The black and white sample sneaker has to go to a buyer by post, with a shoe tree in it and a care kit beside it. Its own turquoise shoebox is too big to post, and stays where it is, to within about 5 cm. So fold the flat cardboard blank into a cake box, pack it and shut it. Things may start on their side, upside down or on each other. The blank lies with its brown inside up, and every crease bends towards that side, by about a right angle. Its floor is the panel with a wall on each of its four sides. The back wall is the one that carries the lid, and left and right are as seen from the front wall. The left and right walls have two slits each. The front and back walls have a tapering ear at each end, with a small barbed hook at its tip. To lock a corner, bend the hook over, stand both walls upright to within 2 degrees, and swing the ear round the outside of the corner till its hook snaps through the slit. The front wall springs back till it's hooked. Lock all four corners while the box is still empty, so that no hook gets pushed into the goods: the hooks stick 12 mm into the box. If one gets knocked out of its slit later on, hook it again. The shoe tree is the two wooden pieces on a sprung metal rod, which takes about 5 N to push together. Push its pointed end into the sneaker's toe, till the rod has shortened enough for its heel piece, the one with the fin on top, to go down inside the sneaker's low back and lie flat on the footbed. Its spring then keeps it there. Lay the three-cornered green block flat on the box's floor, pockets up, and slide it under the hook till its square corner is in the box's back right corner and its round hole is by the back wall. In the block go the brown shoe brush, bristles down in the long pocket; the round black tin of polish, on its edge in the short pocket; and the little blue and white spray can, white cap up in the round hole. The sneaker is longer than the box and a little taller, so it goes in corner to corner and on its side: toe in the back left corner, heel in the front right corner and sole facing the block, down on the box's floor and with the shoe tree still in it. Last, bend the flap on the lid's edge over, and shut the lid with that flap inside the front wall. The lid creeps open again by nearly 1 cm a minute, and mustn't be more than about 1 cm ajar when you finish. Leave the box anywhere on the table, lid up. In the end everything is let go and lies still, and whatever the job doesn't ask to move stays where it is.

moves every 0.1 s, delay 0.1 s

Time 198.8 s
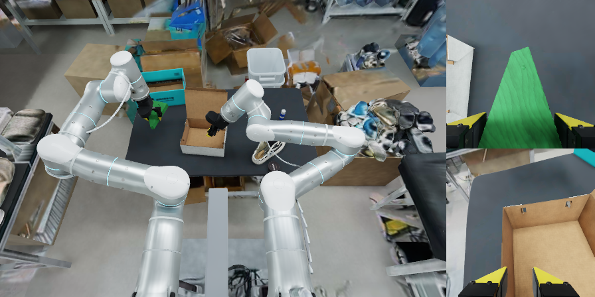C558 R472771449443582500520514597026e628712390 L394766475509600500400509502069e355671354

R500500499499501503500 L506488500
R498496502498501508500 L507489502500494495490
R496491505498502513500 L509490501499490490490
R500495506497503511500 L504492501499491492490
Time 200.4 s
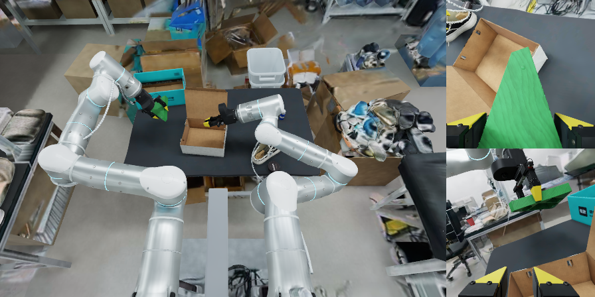C558 R467756458405533499512535593026e627747372 L408755476550587500423544454069e351683352

R501495511497502511500 L508497500495493492490
R499490510497502513500 L512494500494491490490
R499493509496501511500 L509496500495493492490
R500494509496501511500 L510497499495493492490
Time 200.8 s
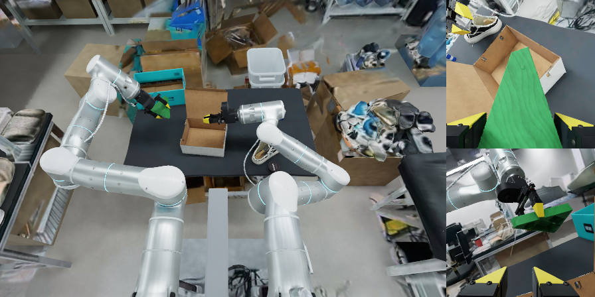C558 R466752461401516500506541591026e621759368 L412753476560580500435549441069e350688351

R499491511496501513500 L512495500493491490490
R500493510497501511500 L510497499494494492490
R502498508499501505500 L509498500494494492490
R502500504 L513495501492492490490
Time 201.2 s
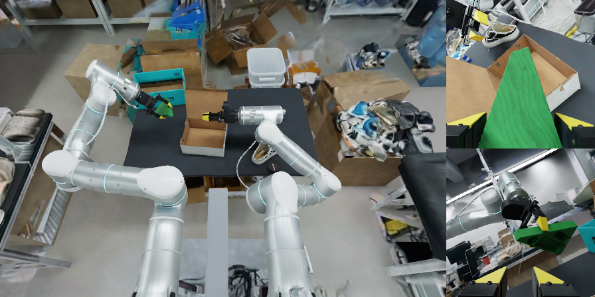C558 R465750464400501500500545589026e615768365 L416751476569572500448550431069e349693351

L511498500494494492490
L511498500493495492490
L514494500491493490490
L511498500493495492490
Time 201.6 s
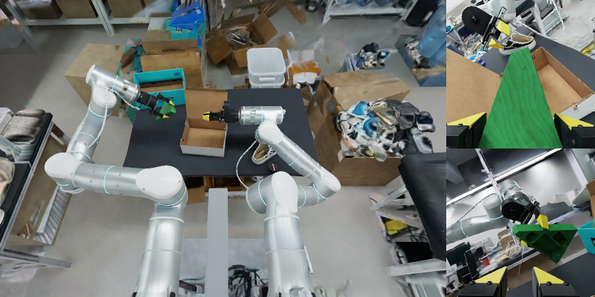C558 R465750464400500500500545589026e614768365 L421750477578563500462547420069e349698351

L511498499493495491490
L514495500490493489490
L510498499493496493490
L511499498493497492490
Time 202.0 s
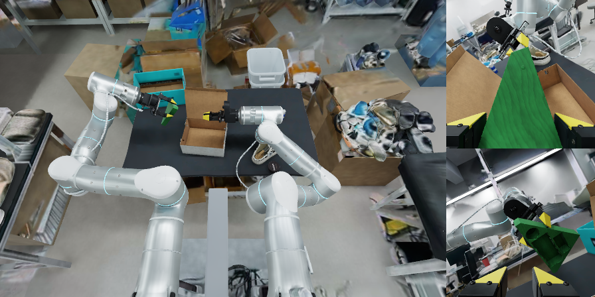C558 R466750464400500500500545589026e614768365 L425749477585552500475541412069e348704351

L515494500489495489490
L516497499487494487490
L515497499487495487490
L514497498487496487490
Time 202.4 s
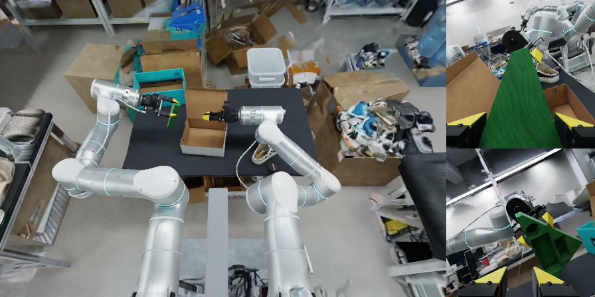C558 R466750464400500500500545589026e614768365 L430747477592538500488529405069e349710351

L514497499486496487490
L513497500486497487490
L513497499486498487490
L513497499489499491490
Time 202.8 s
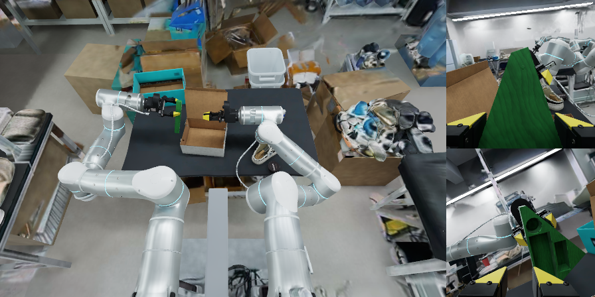C558 R465750464400500500500545589026e614768365 L434745477598522500497513401069e349717352

L512498499493499494490
L512495500495499495490
L512495498496500495490
L510496498497500496490
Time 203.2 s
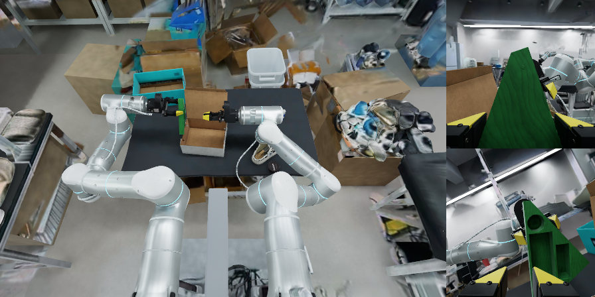C558 R465750464400500500500545589026e614768365 L439745478599511500500499400069e350722352

L509495499497500497490
L508494498497501497490
L508494499498501497490
L508495499498501498490
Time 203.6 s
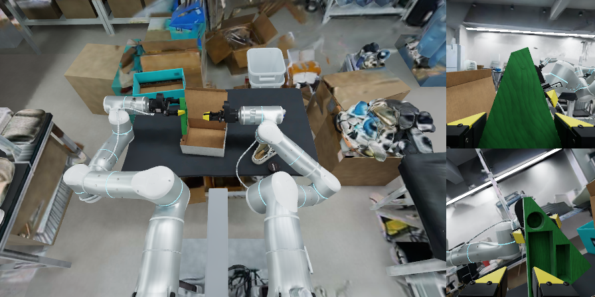C558 R465750464400500500500545589026e614768365 L442743478600507500500495400069e350724353

L507495499498500498490
L506495499
L506495498499500498490
L504495499
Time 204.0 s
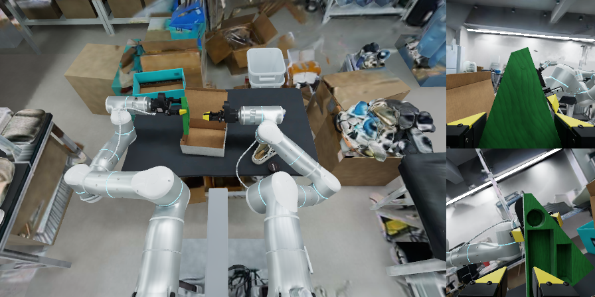C558 R465750464400500500500545589026e614768365 L444742478600505500500493400069e351724353

L503496499499500498490
L503496499
L503497499498500498490
L503496499
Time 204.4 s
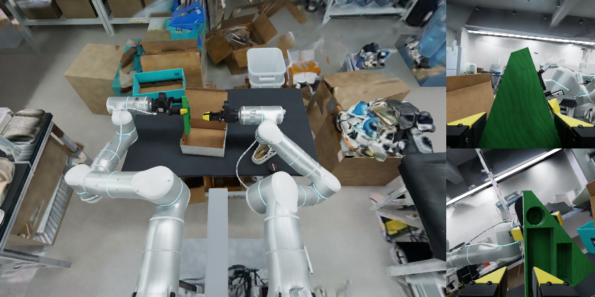C558 R465750464400500500500545589026e614768365 L445741478600503500500491400069e351725353

L503497499
L504496499499501499490
L504496499
L504496499499500498490
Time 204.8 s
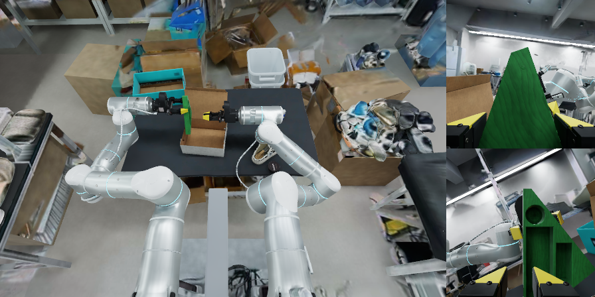C558 R465750464400500500500545589026e614768365 L446741478600502500500489401069e351726353

L503496499
L503497498
L502497499499500499490
L501497499
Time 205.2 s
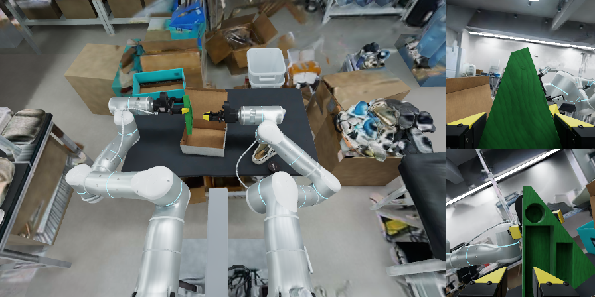C558 R465750464400500500500545589026e614768365 L447740478600501500500488401069e351726353

L501497499
L500498499
L500498499
L500498499
hold
